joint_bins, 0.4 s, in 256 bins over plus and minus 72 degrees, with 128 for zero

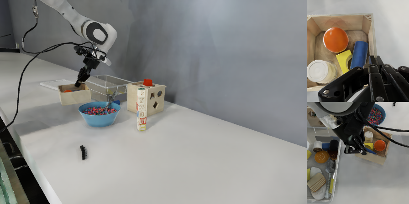R joints 30 16 -17 -109 21 96 21, 448 198 117, -51 18 -84, 27 96 5, 5. Camera 43 -746 356, 69 66 -31, 70 -71 6

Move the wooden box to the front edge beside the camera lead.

130 135 131 154 124 126 140 0
